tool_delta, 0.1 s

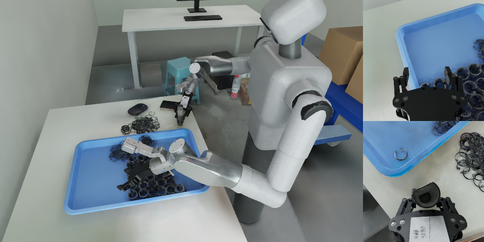R -5 761 1009, -34 70 -62, -88 0 48, 34. L -199 695 554, -82 56 8, 13 4 99, 70. Camera 815, 0 62 79, 100 0 0

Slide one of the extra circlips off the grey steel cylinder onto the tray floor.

R501499499500500500515
